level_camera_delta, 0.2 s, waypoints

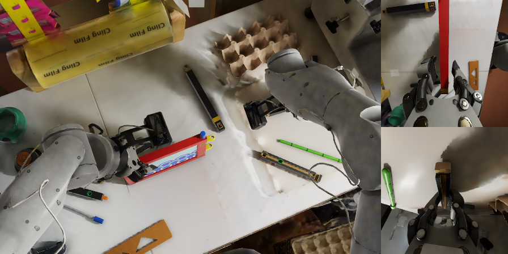R 273 1050 396, 25 97 8, -30 -1 95, 19. L -95 912 215, 46 86 19, 37 1 -93, 34. Camera 1063, 0 95 30, 100 0 0

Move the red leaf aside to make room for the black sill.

R500500500500500500484 L507500503500500500501
